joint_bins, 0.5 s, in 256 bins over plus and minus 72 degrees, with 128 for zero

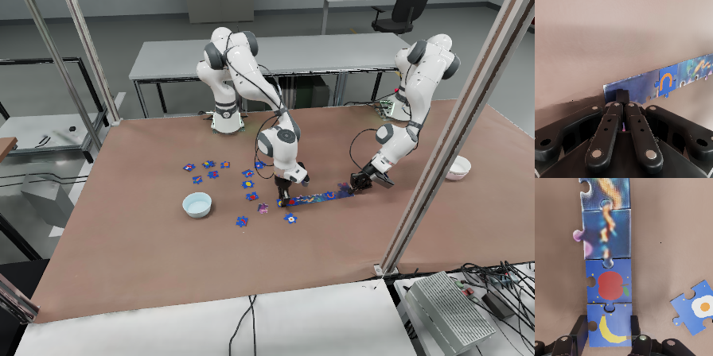R joints 5 41 15 -103 -15 142 -65, 612 -308 15, 0 0 -100, 100 7 0, 44. L joints -20 56 -22 -87 -29 157 -6, 588 7 16, 1 -57 -82, 1 -82 57, 0. Camera 1492 -486 987, -73 9 -68, 12 99 0

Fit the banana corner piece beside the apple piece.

128 128 128 128 128 128 128 165 128 128 128 128 128 128 128 0
